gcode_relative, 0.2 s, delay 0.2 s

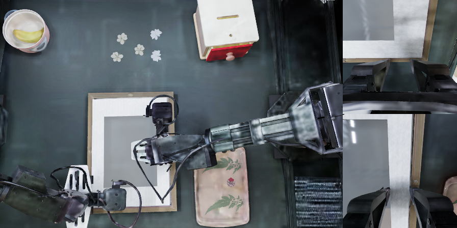R -71 -64 48, 1 -1 -100, 2 -100 1, 30. L -176 135 41, -1 -2 -100, -100 -2 1, 37. Camera -79 -55 810, 14 -4 -99, -1 -100 4

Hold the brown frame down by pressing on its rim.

T1 G91 G1 X-0.1 Y-0.6 Z0.2 A0.0 B0.0 C0.0 S19.3
T2 G91 G1 X0.8 Y-0.3 Z0.0 A0.0 B0.0 C0.0 S36.5
